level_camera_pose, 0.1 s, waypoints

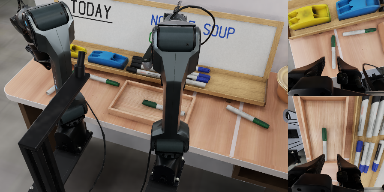R 86 675 776, 0 100 -3, 35 2 94, 37. L -313 681 877, 15 96 23, 85 0 -52, 36. Camera 765, 0 68 73, 100 0 0
R521669444500600497535502594037 L422670469515596523585500448036

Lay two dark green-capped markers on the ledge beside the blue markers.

R518669440500600498536502593038 L422670469514596522585500447038
